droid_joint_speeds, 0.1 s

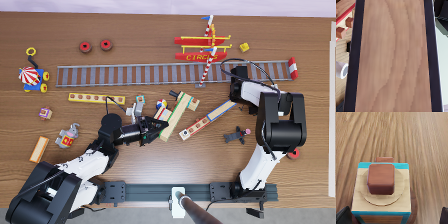R joints -2 119 61 -32 60 88, 329 -400 45, -1 -86 -51, -100 0 2, 56. L joints -25 80 11 51 50 -88, 213 14 146, 25 -95 -19, 24 -13 96, 31. Camera 40 21 912, 28 -2 -96, 0 -100 2

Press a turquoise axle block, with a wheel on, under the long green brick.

[-0.08, 0.01, -0.06, 0.23, -0.01, -0.18, 0.42, 0.00, 0.00, 0.00, 0.00, 0.00, 0.00, 1.00]
